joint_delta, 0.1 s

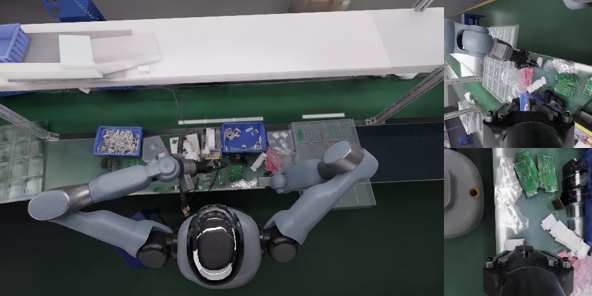R joints -110 -53 26 133 59 -15 14, 288 -258 18, 23 9 -97, 97 -4 23, 5. L joints 109 32 -85 -137 -13 -5 26, 308 -42 296, 18 -75 -64, -15 63 -77, 16. Camera 66 -18 1287, 31 -1 -95, -5 -100 0

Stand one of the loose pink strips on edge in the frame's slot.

R502500497502499501499511 L500500500500500500500501
